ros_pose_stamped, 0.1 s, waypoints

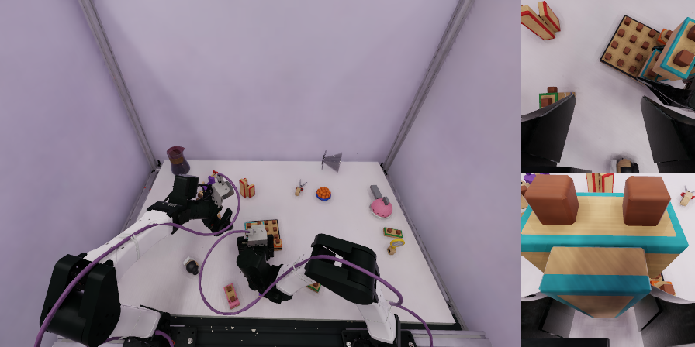R 299 48 59, 98 10 -17, 10 -99 2, 63. L 331 148 150, 46 -68 -57, -83 -55 -1, 85. Camera -126 16 825, 70 2 -71, 2 -100 -1
right_pose: {position: {x: 0.2994, y: 0.0477, z: 0.0587}, orientation: {x: -0.764, y: -0.045, z: -0.643, w: 0.025}}
right_gripper: {position: 0.0631}
left_pose: {position: {x: 0.3311, y: 0.1485, z: 0.1496}, orientation: {x: 0.781, y: -0.421, z: 0.409, w: 0.214}}
left_gripper: {position: 0.0848}

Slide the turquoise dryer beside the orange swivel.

right_pose: {position: {x: 0.2995, y: 0.0480, z: 0.0586}, orientation: {x: -0.763, y: -0.037, z: -0.645, w: 0.029}}
right_gripper: {position: 0.0217}
left_pose: {position: {x: 0.3314, y: 0.1486, z: 0.1502}, orientation: {x: 0.781, y: -0.420, z: 0.410, w: 0.214}}
left_gripper: {position: 0.0850}
